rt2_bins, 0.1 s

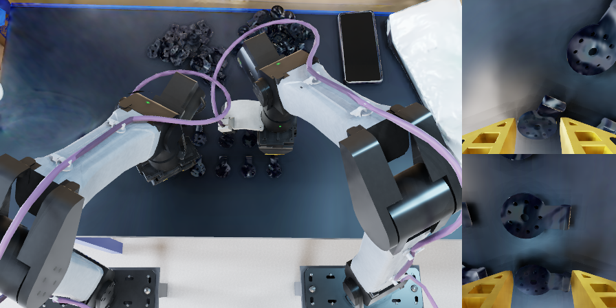R 285 -84 16, 0 0 -100, 100 -3 0, 40. L 220 109 15, 0 1 -100, 47 -88 -1, 28. Camera 1 -4 854, 28 0 -96, -1 -100 0

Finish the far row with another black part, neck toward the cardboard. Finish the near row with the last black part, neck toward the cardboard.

0 128 128 128 128 128 128 179 128 128 130 128 128 128 147
